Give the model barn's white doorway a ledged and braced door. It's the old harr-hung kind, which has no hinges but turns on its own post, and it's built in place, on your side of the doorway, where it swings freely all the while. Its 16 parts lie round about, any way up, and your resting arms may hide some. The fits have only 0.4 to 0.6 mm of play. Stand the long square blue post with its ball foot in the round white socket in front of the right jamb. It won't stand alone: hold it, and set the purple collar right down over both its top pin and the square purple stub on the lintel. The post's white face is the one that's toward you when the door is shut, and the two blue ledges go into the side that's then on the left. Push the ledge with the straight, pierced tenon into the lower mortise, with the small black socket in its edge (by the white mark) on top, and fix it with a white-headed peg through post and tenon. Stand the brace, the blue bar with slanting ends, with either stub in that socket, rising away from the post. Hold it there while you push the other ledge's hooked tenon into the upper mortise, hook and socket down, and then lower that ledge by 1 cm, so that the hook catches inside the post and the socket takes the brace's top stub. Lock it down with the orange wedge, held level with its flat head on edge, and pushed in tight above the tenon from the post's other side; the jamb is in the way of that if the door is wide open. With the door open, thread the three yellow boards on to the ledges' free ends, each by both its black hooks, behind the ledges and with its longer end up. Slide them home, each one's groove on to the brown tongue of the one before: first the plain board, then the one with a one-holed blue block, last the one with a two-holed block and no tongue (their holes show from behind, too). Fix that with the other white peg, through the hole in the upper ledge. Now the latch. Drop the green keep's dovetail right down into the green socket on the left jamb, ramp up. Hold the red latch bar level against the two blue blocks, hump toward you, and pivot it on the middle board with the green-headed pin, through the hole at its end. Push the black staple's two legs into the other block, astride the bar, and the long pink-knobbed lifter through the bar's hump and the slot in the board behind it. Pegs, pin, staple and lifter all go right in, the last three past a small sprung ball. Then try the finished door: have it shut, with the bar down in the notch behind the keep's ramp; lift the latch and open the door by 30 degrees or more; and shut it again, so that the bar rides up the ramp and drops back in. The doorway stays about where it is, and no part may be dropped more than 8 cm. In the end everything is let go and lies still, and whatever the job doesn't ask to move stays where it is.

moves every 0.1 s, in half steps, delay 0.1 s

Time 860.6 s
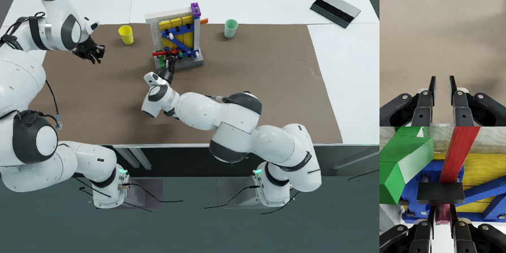C567 R478721445531501595497400502020e531654316 L390702419499600510600500507022e388620293

R500498500503496508490
R498498504504498506490
R498498504504498506490
R498498504504498506490
R497498503
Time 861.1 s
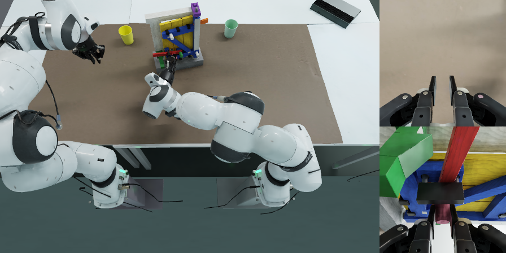C567 R478721444530501595499400501020e531653315 L390702419499600510600500507022e388620293

R497498503
R497498503
R497498503
R497498503
hold
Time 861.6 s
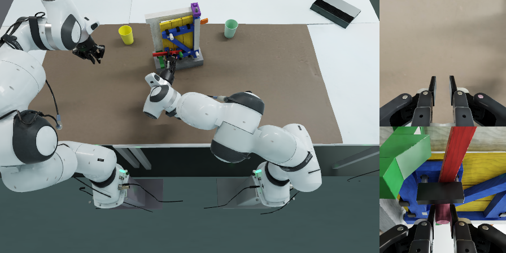C567 R478721444529500596500400501020e532653315 L390702419499600510600500507022e388620293

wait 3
R506500490500488500490
R517500479500474500490
R531502467498466499490
R545502454496462500490
R554500449493462501490
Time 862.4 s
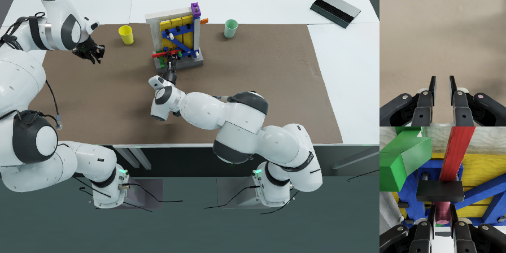C567 R478721444516497599499400497020e534649314 L390702419499600510600500507022e388620293

R556500449493460501490
R555500456493464501490
R553500461493468501490
R545498469493476501490
R537498474495480502490
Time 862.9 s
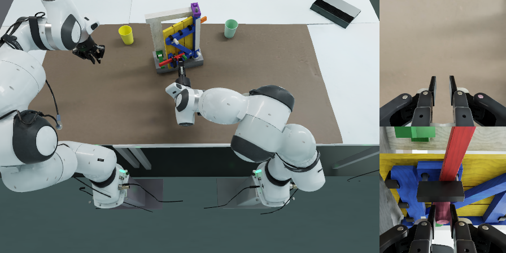C567 R486721437488499599499400499020e547637312 L390702419499600510600500507022e388620293

R529500477495484502490
R526500480497486501490
R520500484497490501490
R517502485499492502490
R517504485499492502490
